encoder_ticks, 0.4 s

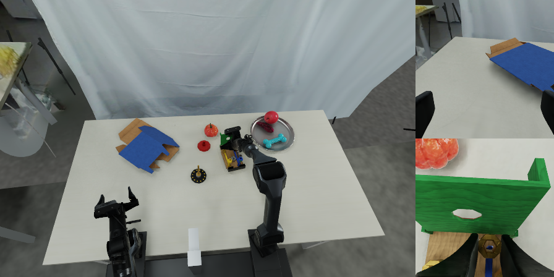R joints -16 118 -72 2 16 -4, 484 -189 54, 54 11 -84, 22 -97 2, 20. L joints 14 1 -1 -1 21 2, 170 334 170, 92 30 -25, 31 -95 -2, 100. Camera -149 -11 1054, 56 -4 -83, -3 -100 3
1862,3395,1230,2068,2229,1998,20,2202,2065,2032,2041,2282,2070,100

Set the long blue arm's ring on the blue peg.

1859,3384,1220,2066,2267,2005,16,2202,2065,2032,2041,2282,2070,100
